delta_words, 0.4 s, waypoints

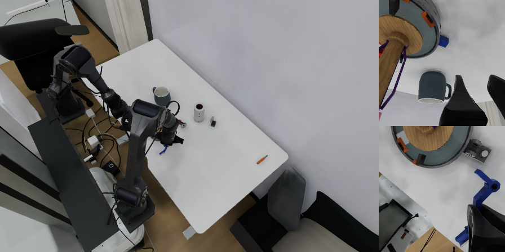R -106 1016 558, -14 99 7, 97 15 -16, 7. L -259 988 712, 12 85 51, -98 3 17, 36. Camera 1095, 0 84 55, 100 0 0

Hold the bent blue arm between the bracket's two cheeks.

R right 17 up 57 away 25 tipaway 3 cw 47 tipleft 17 close 7 L right 30 up 104 away 10 tipnear 8 ccw 26 tipright 15 close 1
